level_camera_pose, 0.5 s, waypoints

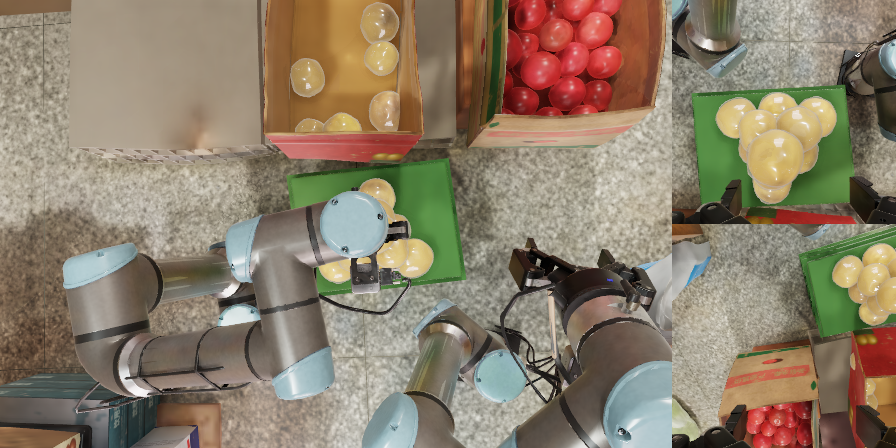R 235 691 12, 8 89 45, -99 1 16, 87. L -30 894 40, 0 100 0, -100 0 -8, 87. Camera 1205, -9 99 7, 100 9 0
R559673253508589545401501516087 L493724260500600500400500492087

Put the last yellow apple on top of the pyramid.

done
